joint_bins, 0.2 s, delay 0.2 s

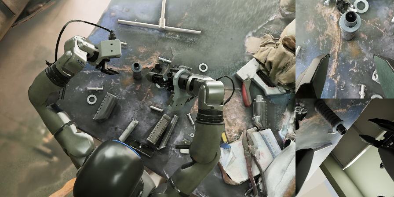R joints -127 -34 88 55 -61 -78 -33, 316 55 182, 0 75 -66, -61 52 60, 82. L joints -84 89 -43 -2 -39 64 -75, 292 202 140, 32 -46 -83, -81 -58 1, 55. Camera 97 -35 857, 20 12 -97, 51 -86 0

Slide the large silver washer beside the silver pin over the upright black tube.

done
